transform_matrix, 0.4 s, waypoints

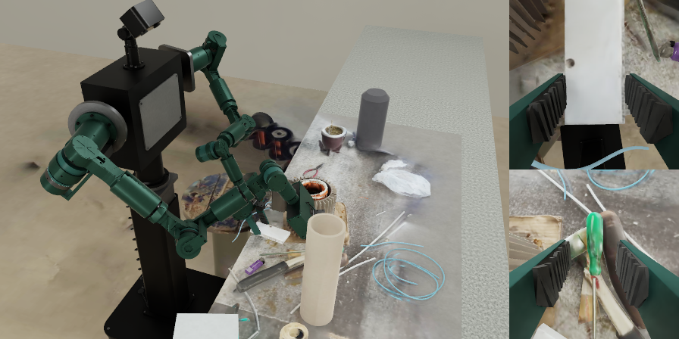R 608 -107 113, 51 20 -84, 28 -96 -7, 40. L 400 -67 53, 47 -8 -88, -14 -99 1, 50. Camera 787 -1179 1086, -28 77 -56, 94 34 0
right matrix: 0.816 0.278 0.507 0.608 0.200 -0.958 0.205 -0.107 0.543 -0.065 -0.837 0.113; gripper: 0.040
left matrix: 0.873 -0.142 0.467 0.400 -0.119 -0.990 -0.080 -0.067 0.474 0.015 -0.881 0.053; gripper: 0.050

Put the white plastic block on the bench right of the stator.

right matrix: 0.815 0.279 0.507 0.608 0.200 -0.958 0.205 -0.107 0.543 -0.066 -0.837 0.113
left matrix: 0.871 -0.139 0.471 0.406 -0.122 -0.990 -0.066 -0.069 0.475 0.000 -0.880 0.020; gripper: 0.069
